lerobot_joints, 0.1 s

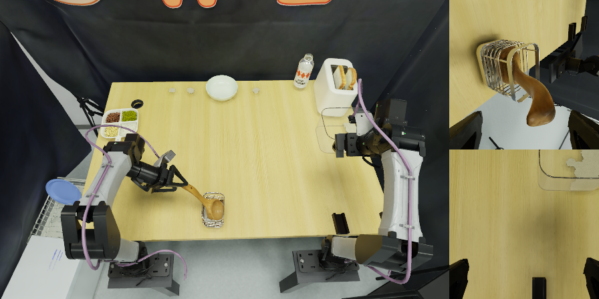R joints -13 75 91 -78 -7 -12, 279 -359 304, 49 1 -87, 1 -100 -1, 90. L joints -2 83 63 -76 51 10, 214 178 190, -9 -77 -63, -11 -62 78, 65. Camera -161 42 1002, 53 -2 -85, -3 -100 1
{"right_j1.pos": -13.3, "right_j2.pos": 74.6, "right_j3.pos": 91.0, "right_j4.pos": -78.1, "right_j5.pos": -7.1, "right_j6.pos": -12.1, "right_grip.pos": 100, "left_j1.pos": -1.6, "left_j2.pos": 82.7, "left_j3.pos": 62.6, "left_j4.pos": -76.1, "left_j5.pos": 50.9, "left_j6.pos": 9.9, "left_grip.pos": 72}

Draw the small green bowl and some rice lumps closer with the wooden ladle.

{"right_j1.pos": -13.3, "right_j2.pos": 74.6, "right_j3.pos": 91.0, "right_j4.pos": -78.1, "right_j5.pos": -7.1, "right_j6.pos": -12.1, "right_grip.pos": 100, "left_j1.pos": -6.1, "left_j2.pos": 79.7, "left_j3.pos": 58.4, "left_j4.pos": -66.8, "left_j5.pos": 54.2, "left_j6.pos": 0.2, "left_grip.pos": 71}
